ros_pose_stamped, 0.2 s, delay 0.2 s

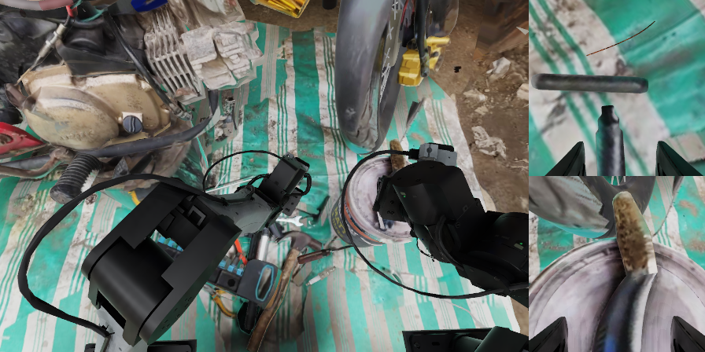R 302 -191 251, 68 -15 -72, -20 -98 2, 64. L 372 3 48, 45 -31 -84, -56 -83 0, 46. Camera 133 76 715, 39 -2 -92, -3 -100 1
right_pose: {position: {x: 0.3021, y: -0.1913, z: 0.2514}, orientation: {x: 0.923, y: -0.088, z: 0.373, w: 0.045}}
right_gripper: {position: 0.0640}
left_pose: {position: {x: 0.3718, y: 0.0030, z: 0.0484}, orientation: {x: 0.916, y: -0.283, z: 0.272, w: 0.085}}
left_gripper: {position: 0.0456}

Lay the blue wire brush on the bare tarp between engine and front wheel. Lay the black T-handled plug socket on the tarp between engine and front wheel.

right_pose: {position: {x: 0.3045, y: -0.1894, z: 0.2205}, orientation: {x: 0.924, y: -0.089, z: 0.368, w: 0.049}}
right_gripper: {position: 0.0636}
left_pose: {position: {x: 0.3727, y: 0.0101, z: 0.0083}, orientation: {x: 0.922, y: -0.267, z: 0.269, w: 0.075}}
